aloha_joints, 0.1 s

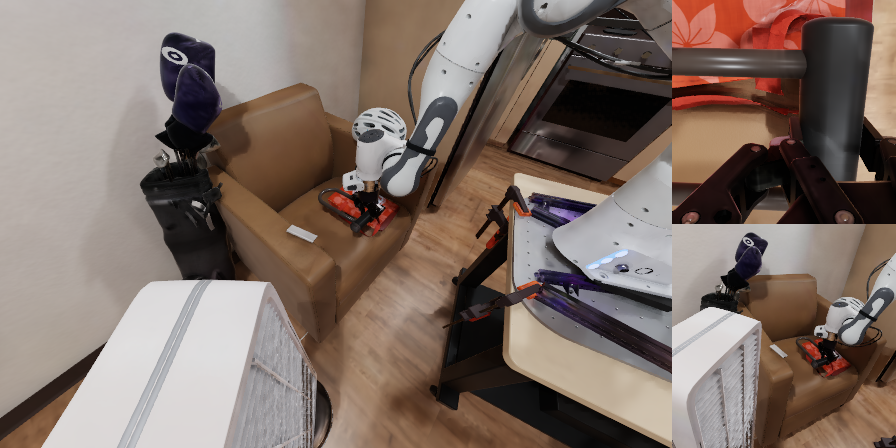R joints -10 60 5 -106 -24 161 -58, 561 -32 -114, -6 -6 -100, -97 25 4, 41. Camera 390 549 534, 31 -57 -76, -88 -47 0
[-0.167, 1.044, 0.090, -1.842, -0.425, 2.812, -1.016, 0.47]

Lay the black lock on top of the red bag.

[-0.261, 0.974, 0.083, -1.942, -0.476, 2.937, -1.103, 0.01]
